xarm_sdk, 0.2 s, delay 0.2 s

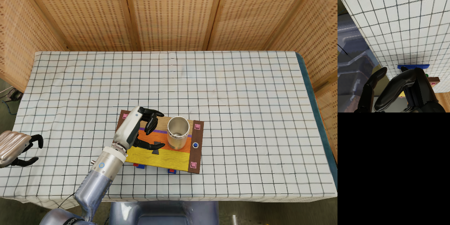R 367 -5 310, 3 -63 -78, 100 3 1, 80, tips -28 86 126, -38 150 137, -40 85 90, -52 87 72, -66 87 59. L 321 402 204, -7 -48 -87, 99 -17 1, 29, tips 16 96 110, 39 121 136, 33 85 81, 45 87 64, 61 89 53. Camera 204 -32 850, 37 1 -93, 1 -100 -1
right.set_servo_cartesian([367.4, -4.7, 309.7, 179.1, 39.0, 91.3])
right.set_gripper_position(644)
right.move_thumb(-27.8, 85.7, 126.0)
right.move_index(-38.0, 150.3, 136.9)
right.move_middle(-40.3, 85.2, 89.6)
right.move_ring(-51.6, 86.5, 72.3)
right.move_little(-66.0, 87.0, 59.2)
left.set_servo_cartesian([320.6, 401.8, 203.6, 179.3, 29.2, 79.9])
left.set_gripper_position(236)
left.move_thumb(15.7, 95.8, 110.3)
left.move_index(39.4, 120.9, 136.3)
left.move_middle(33.1, 85.0, 81.5)
left.move_ring(44.6, 86.8, 64.1)
left.move_little(60.6, 88.6, 53.3)

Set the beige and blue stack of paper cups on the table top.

right.set_servo_cartesian([366.7, 0.4, 310.7, 179.0, 38.4, 91.2])
right.set_gripper_position(704)
right.move_thumb(-27.7, 86.3, 125.6)
right.move_index(-38.2, 149.5, 137.0)
left.set_servo_cartesian([320.5, 401.7, 203.5, 179.3, 29.2, 79.9])
left.set_gripper_position(279)
left.move_thumb(15.6, 95.8, 110.1)
left.move_index(39.4, 120.3, 136.2)
left.move_ring(44.5, 86.8, 64.0)
